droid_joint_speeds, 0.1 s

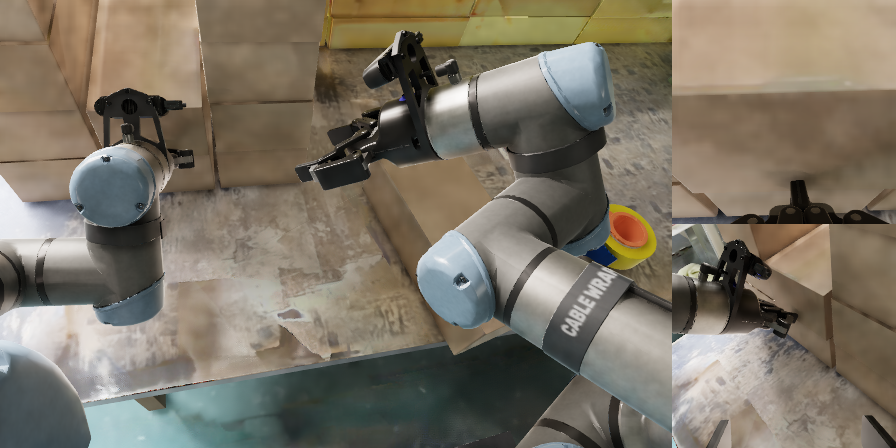R joints -65 -74 -131 -22 114 -7, 440 -122 300, 39 64 -66, 72 -66 -22, 88. L joints -99 -109 -124 8 93 -4, 605 88 136, 71 -5 -70, -8 -100 0, 0. Camera 85 7 754, 47 -24 -85, -25 -96 13

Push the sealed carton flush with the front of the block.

[0.00, 0.00, 0.00, 0.00, 0.00, 0.00, 0.00, 0.00, 0.01, 0.00, 0.00, 0.00, 0.00, 1.00]
